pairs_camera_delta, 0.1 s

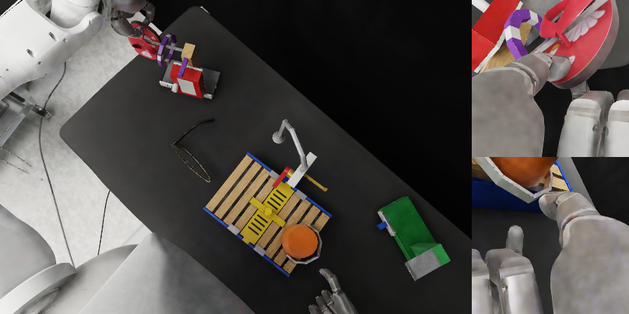R 220 291 883, -45 -84 30, -1 -32 -95, 31, tips -42 -80 196, -40 -118 196, -19 -80 96, 0 -82 92, 20 -87 81. L -227 -323 882, 8 25 96, 31 -93 22, 1, tips -36 95 188, -36 102 189, -17 78 100, 1 80 93, 21 83 84. Camera 998, 0 -21 -98

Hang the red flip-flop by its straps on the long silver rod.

R: position x=+0 y=+0 z=+0 grip=-1 thumb thumb_x=+0 thumb_y=+0 thumb_z=+0 index index_x=+0 index_y=+0 index_z=+0 | L: position x=+1 y=+2 z=+4 rotation rx=+0.0 ry=-0.2 rz=+0.0 grip=-1 thumb thumb_x=+0 thumb_y=+0 thumb_z=+0 ring ring_x=+0 ring_y=+0 ring_z=+0
